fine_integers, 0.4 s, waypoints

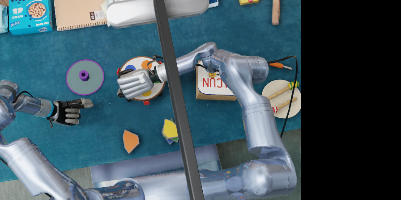R 385 59 128, 31 15 -94, -44 90 0, 55, tips -12 94 129, -22 136 148, -30 85 92, -45 83 82, -60 78 70. L 340 199 117, 25 -97 0, 2 0 -100, 25, tips -3 94 113, 16 115 143, 19 66 66, 34 65 59, 50 71 53. Camera -5 43 1221, 28 -4 -96, -15 -99 0
38520,5928,12814,-6322,27229,1066,5536,-1160,9362,12942,-2228,13648,14782,-2950,8483,9206,-4504,8281,8204,-6003,7791,7031,33998,19891,11685,-2418,20814,-20796,2473,-265,9407,11341,1615,11528,14275,1873,6554,6633,3385,6547,5912,4987,7119,5318

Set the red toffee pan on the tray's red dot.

38482,5907,12780,-6329,27238,1079,7012,-1198,9121,13180,-2197,14006,14797,-2951,8483,9208,-4504,8281,8204,-6003,7790,7031,34011,19878,11700,-2420,20828,-20796,3114,-279,9446,11253,1616,11508,14268,1873,6554,6633,3385,6547,5913,4987,7119,5318
